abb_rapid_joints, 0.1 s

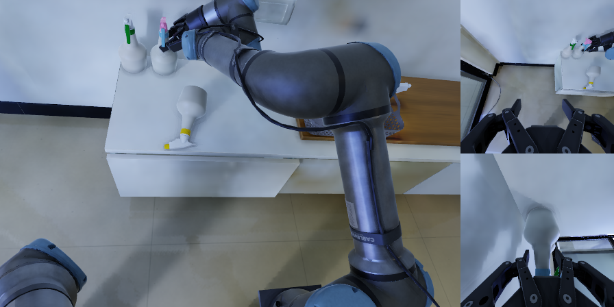R joints -73 -145 -62 -34 134 127, 822 6 110, 10 76 -65, -99 14 0, 61. L joints -45 -53 -111 -85 72 40, 372 371 418, 48 2 -88, 3 -100 -1, 88. Camera 10 -20 734, 52 -20 -83, -10 -98 17
T_ROB_R: MoveAbsJ [-72.8,-145.4,-61.7,-34.3,134.3,127.2], vmax, fine, tool0;
T_ROB_R: g_MoveTo 61.3;
T_ROB_L: MoveAbsJ [-44.7,-53.1,-110.6,-84.7,72.2,40.1], vmax, fine, tool0;
T_ROB_L: g_MoveTo 87.6;

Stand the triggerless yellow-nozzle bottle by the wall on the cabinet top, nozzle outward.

T_ROB_R: MoveAbsJ [-73.4,-144.6,-62.0,-35.3,134.6,126.4], vmax, fine, tool0;
T_ROB_R: g_MoveTo 61.7;
